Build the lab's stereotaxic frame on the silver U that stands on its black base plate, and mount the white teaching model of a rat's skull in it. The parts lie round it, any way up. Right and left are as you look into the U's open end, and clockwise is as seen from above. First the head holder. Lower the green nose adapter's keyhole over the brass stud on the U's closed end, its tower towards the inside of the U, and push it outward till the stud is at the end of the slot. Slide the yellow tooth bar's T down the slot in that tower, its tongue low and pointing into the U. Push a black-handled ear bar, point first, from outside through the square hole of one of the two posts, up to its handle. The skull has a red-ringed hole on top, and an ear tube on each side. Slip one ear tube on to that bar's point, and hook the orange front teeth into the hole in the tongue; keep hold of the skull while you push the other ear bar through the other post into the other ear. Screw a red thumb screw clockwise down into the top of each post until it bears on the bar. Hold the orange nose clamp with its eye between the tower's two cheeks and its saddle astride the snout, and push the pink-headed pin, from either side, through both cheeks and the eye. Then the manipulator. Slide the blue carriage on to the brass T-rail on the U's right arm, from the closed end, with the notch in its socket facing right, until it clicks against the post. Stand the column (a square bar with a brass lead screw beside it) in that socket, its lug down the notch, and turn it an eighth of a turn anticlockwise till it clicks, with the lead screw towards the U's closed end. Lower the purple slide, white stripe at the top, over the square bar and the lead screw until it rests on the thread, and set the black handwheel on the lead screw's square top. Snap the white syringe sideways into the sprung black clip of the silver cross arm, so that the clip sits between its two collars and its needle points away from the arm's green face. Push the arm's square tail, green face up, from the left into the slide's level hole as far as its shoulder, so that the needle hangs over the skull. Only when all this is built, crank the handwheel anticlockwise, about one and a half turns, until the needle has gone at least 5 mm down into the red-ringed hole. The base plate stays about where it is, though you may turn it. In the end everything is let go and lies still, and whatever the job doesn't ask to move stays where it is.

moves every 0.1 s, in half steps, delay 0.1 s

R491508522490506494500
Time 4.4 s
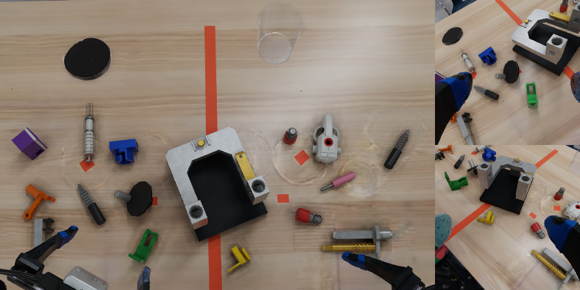C573 R529662259437540567573498569094e570611178 L468661268535540585585524454095e438620174

R480516541478514489500
R470506555480516489460
R468506555480516489460
R470506555480516489461
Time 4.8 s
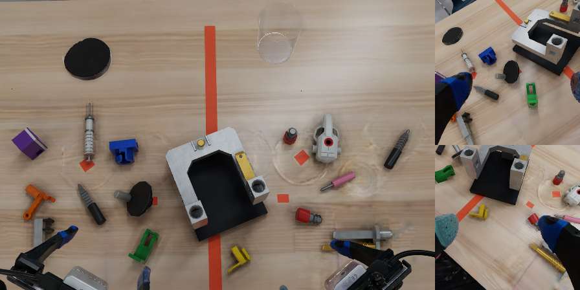C573 R527667266449557565579501562071e567619182 L468661268535540585585524454095e438620174

R468506555480516489481
R468506555480516489493
R467506557480516491500
R469508557480516489500
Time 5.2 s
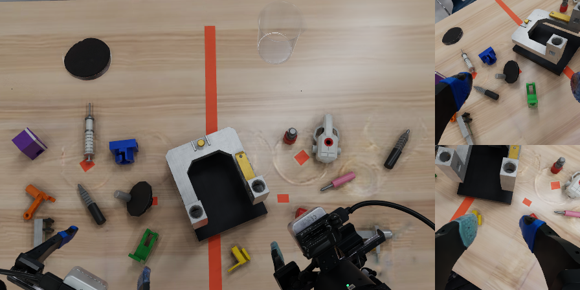C573 R523670276463572559586503551042e561633192 L468661268535540585585524454095e438620174

R472510553480514489500
R476502535488508495500
R483504529490508496500
R485510525488508493500
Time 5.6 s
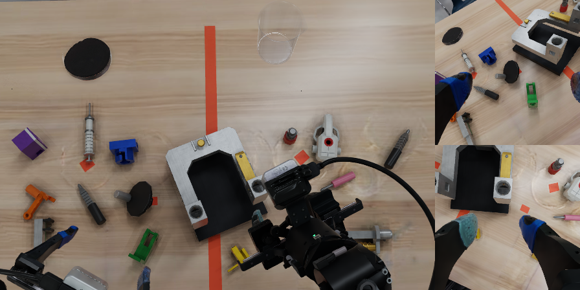C573 R519673284473581552590502543042e553642206 L468661268535540585585524454095e438620174

R481506527492506496500
R485506521492506498500
R487508513496504500500e499502528
R489508512e507500520
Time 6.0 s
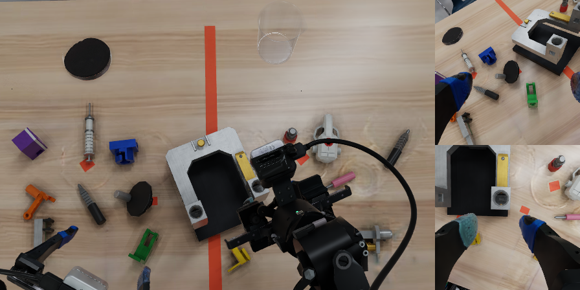C573 R517675288478585547592502539042e548644214 L468661268535540585585524454095e438620174

R494510510500498498500
R497510512
R496510510500500498500
R496506506
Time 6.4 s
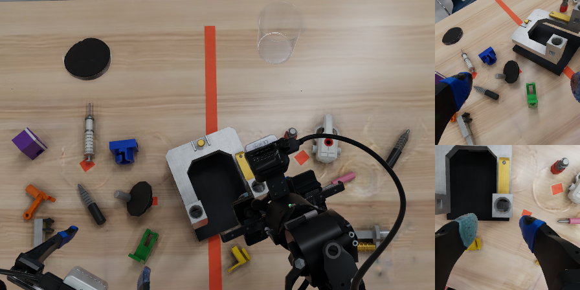C573 R516677290479586546592502539042e549645216 L468661268535540585585524454095e438620174

R496502504
R496498504e506500506
R496496504e506500506
R498496504
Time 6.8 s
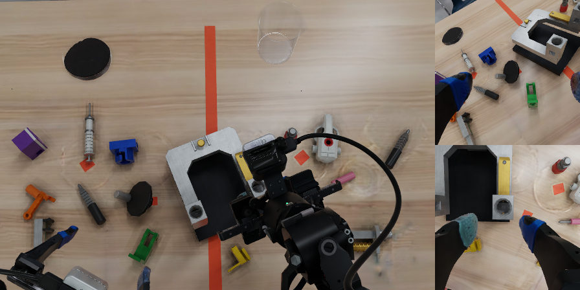C573 R515678290479586546592502538042e549645217 L468661268535540585585524454095e438620174

hold
hold
R498510506
R494520510500500502500
R496518504
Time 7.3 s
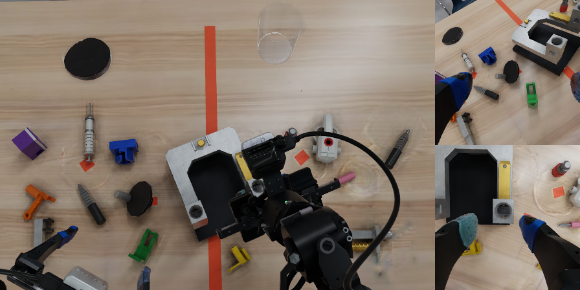C573 R515679291479586547592502538042e549645218 L468661268535540585585524454095e438620174

R496514504
R496514508
R494516506
R494510504
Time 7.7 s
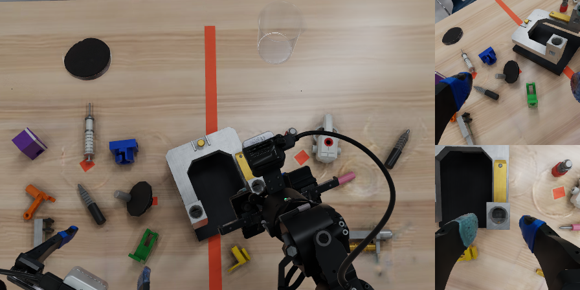C573 R516682293480586547593501538042e549645218 L468661268535540585585524454095e438620174

R492508504e506500510
R490510506e505500512
R496514506
R502516504
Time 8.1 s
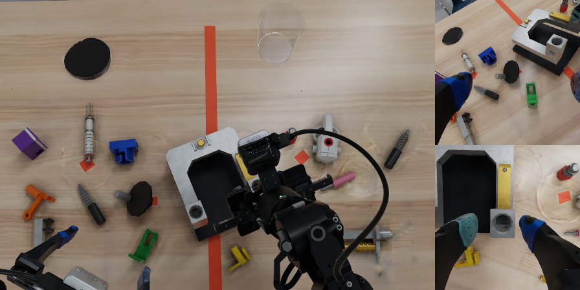C573 R514684294478586547592502538042e549645220 L468661268535540585585524454095e438620174

R502508502498500498460
R500502500498500500460
R498500500500500500472
R498500500500500500477
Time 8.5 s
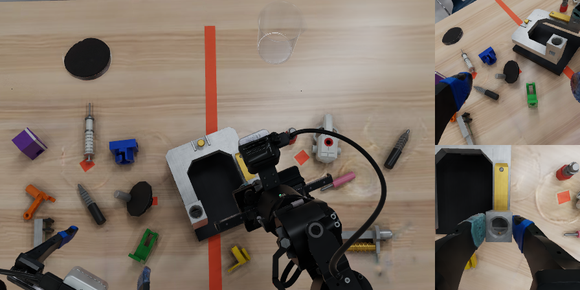C573 R514685294479586547592502538024e549645220 L468661268535540585585524454095e438620174

R498500500498500500477
R498500498498500500476
hold
hold
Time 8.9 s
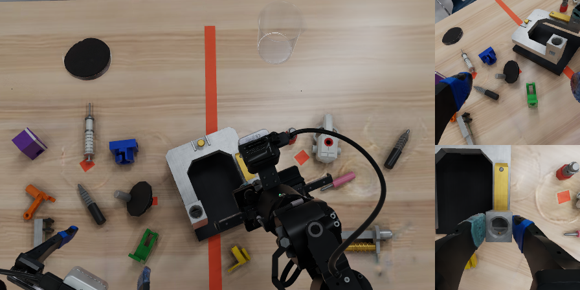C573 R514685294479586546593502538024e549644221 L468661268535540585585524454095e438620174

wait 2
R504498508500488500490
R507496514502478500490
R509496512502480498490
R507498512502480498490
R505498516502474498490
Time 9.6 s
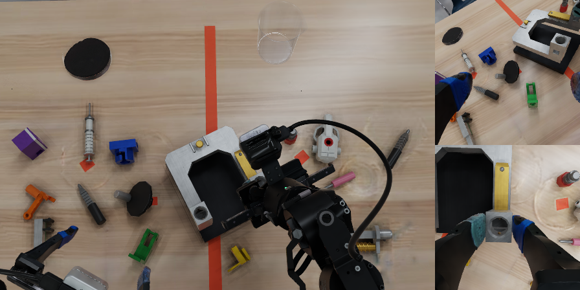C573 R515685296474587543588502548024e552644223 L468661268535540585585524454095e438620174

R503498514502478498490
R503498514502478498490
R501498516502474500490
R499498512502478500490
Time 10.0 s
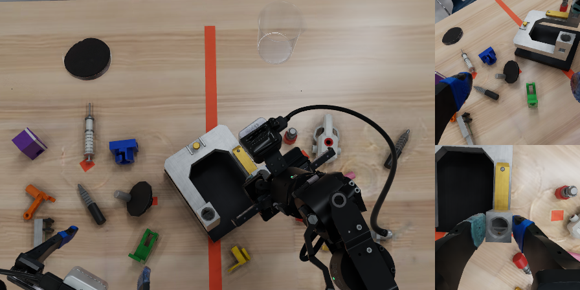C573 R515685299469587538580502560024e554643227 L468661268535540585585524454095e438620174

R500498506502490500490
R498498502
hold
hold
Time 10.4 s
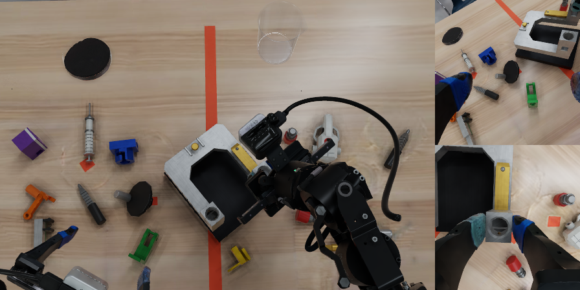C573 R515685300466587537576502565024e555642229 L468661268535540585585524454095e438620174

hold
hold
R500504500
R502508498500500498490
R502510496
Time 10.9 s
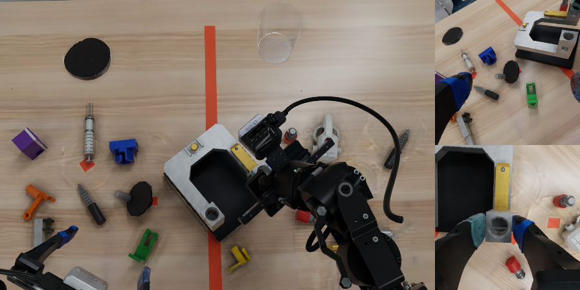C573 R515685300466586537576502565024e555642229 L468661268535540585585524454095e438620174

R502508496
R500506498
R502506498
R502506498
R502506498
R500506498
R500506498
R502506498
R502502500500500500518
R502500502500500500518
R504500500500502500514
R506502500
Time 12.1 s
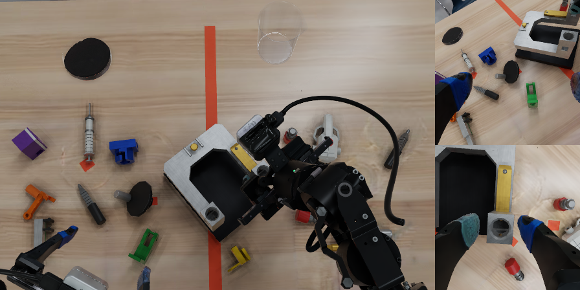C573 R515685300465586537574501567040e556642229 L468661268535540585585524454095e438620174

R510488494498506498500
R514472491496506500500
R516464491496506500500
R520466493498506498500
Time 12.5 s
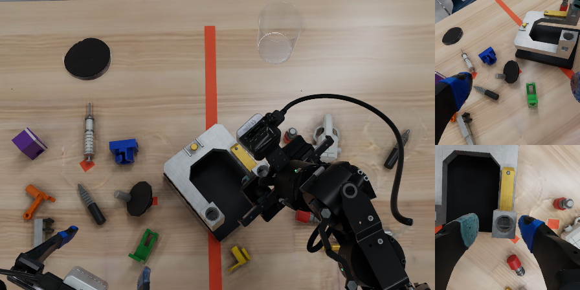C573 R515681299464586536574502567041e556642229 L468661268535540585585524454095e438620174

R514464491
R514464491498506500500
R512482495498506500500
R510496498498506500500
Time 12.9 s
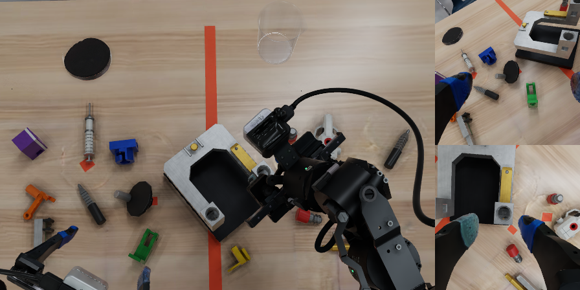C573 R516674298464586537574502567041e558641229 L468661268535540585585524454095e438620174

R508504498496506500500
R510506496496506498500
R510506498496506498500
R508506498496506500500
R506504498
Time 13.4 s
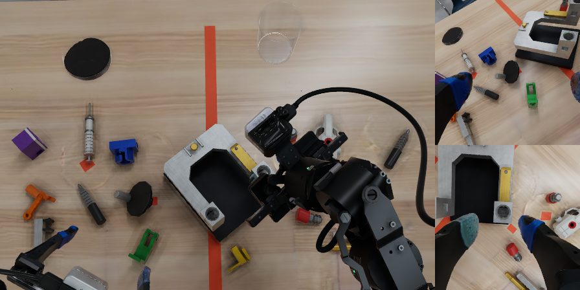C573 R517673298465586537575502566041e558641229 L468661268535540585585524454095e438620174

R504502498
hold
hold
hold
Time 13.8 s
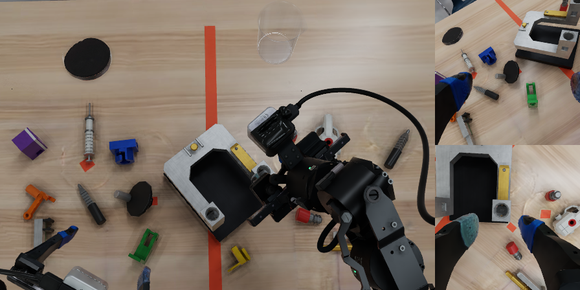C573 R517673297465586537576502565041e558641228 L468661268535540585585524454095e438620174

R502494492506500508500 L498528490496498496500
R503486486509502518500 L497556480490498492500
R505486484509502518500 L495566476488496491500
R503484484509502518529 L497562478490496490460
R503484484511502521529 L497568476489496487460
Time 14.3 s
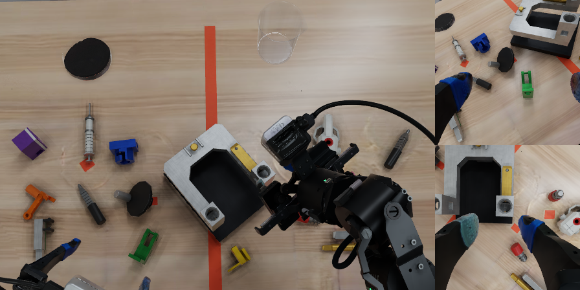C573 R518672295457580541576508564047e561641222 L467670264535543583587518454088e439621175

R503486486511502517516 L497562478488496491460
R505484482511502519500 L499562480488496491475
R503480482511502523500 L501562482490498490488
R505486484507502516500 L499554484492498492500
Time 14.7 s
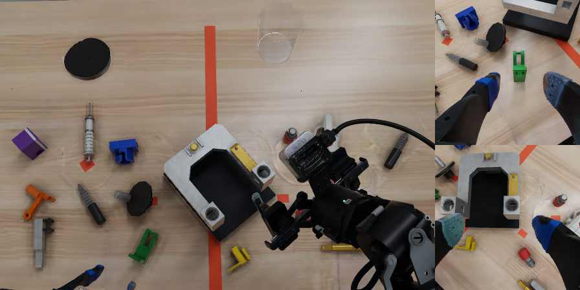C573 R519668292447570548576514563069e563639214 L466682260536546581589509455040e440624176

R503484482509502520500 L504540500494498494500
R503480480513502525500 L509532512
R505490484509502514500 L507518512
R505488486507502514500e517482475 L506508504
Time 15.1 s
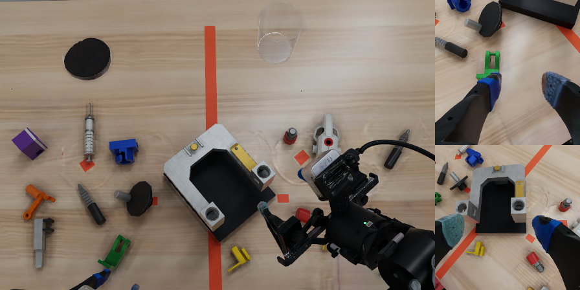C573 R520665289439558554575520563069e565637206 L467690260537548580589505456039e441628179

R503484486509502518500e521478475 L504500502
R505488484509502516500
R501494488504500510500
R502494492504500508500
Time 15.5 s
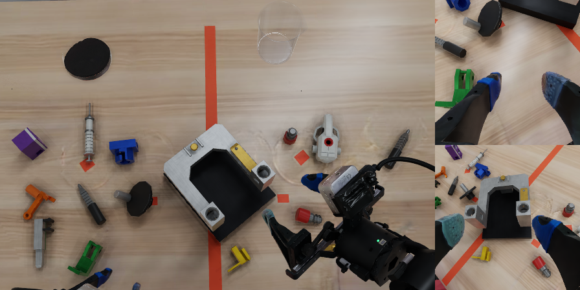C573 R520662286434548558573525563069e568634201 L467691261537548580590504456039e442629179

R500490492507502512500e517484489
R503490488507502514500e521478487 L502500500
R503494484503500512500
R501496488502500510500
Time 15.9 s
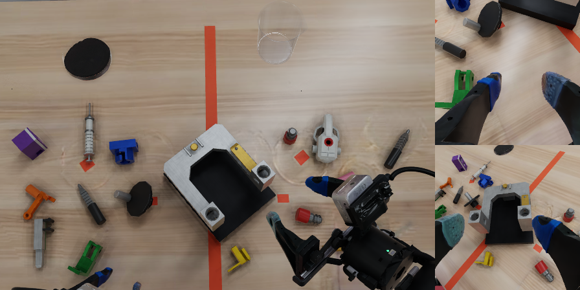C573 R521660285431539561572527564069e570631199 L467691261537548580590504456039e442629179

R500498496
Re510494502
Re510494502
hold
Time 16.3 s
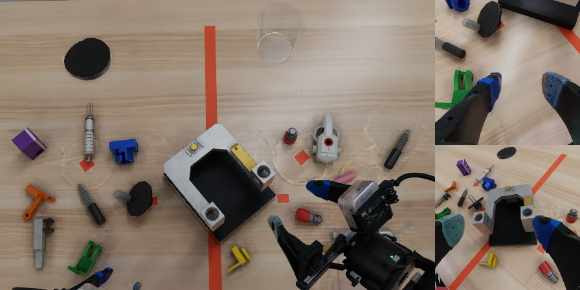C573 R522659284430537562572529564069e571630198 L467691261537548580590504456039e442629180

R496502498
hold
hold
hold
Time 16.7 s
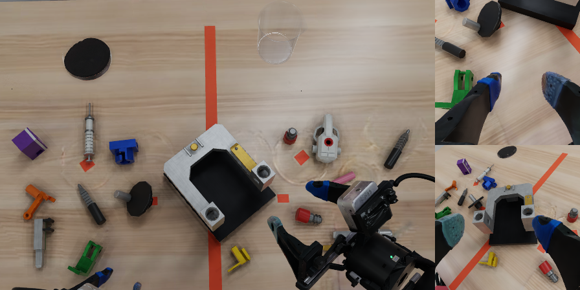C573 R521659284430537561571529564069e571630198 L467691261537548580590504456039e442629179

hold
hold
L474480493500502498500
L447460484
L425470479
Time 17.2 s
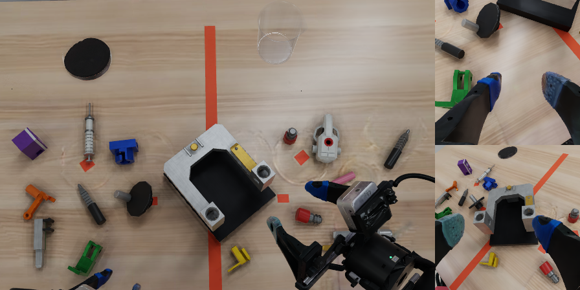C573 R521659284430537561571529564069e571630198 L465688260539547579589502455039e441627179

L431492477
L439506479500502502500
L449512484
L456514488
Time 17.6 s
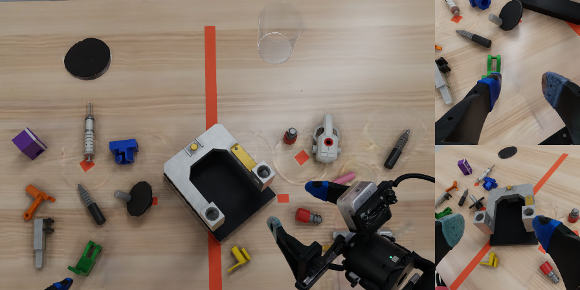C573 R521659284430537561571529564069e571630198 L453686256540545580589502454039e434622178

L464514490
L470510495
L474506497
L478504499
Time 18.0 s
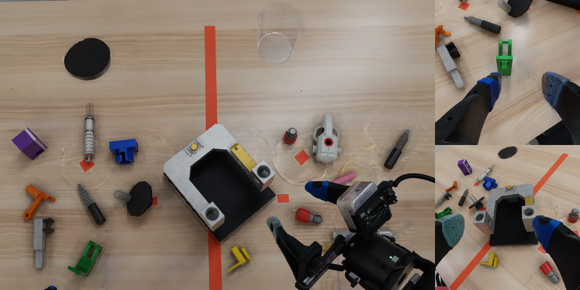C573 R521659284430537561571529564069e571630198 L447688254540546579589502454039e432622179

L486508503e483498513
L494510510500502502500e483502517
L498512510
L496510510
